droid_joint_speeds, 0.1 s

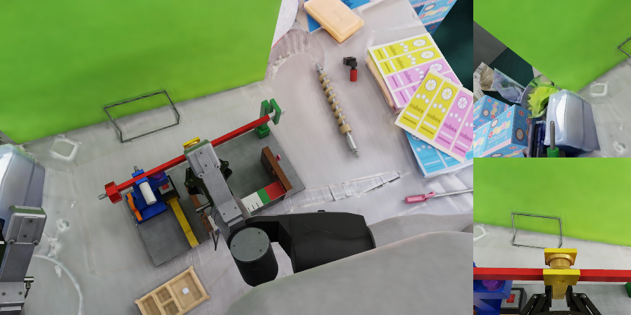R joints 18 17 -75 -100 49 11 -68, 400 45 143, 85 13 -51, 15 -99 0, 16. L joints -68 95 121 -128 -49 14 49, 365 407 224, 83 24 -50, -18 -74 -65, 15. Camera 117 64 928, 32 -11 -94, -32 -95 0

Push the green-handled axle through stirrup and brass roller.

[0.00, 0.00, 0.00, 0.00, 0.00, 0.00, 0.00, 1.00, 0.18, -0.19, 0.18, 0.31, 0.83, -0.41, 0.14, 1.00]
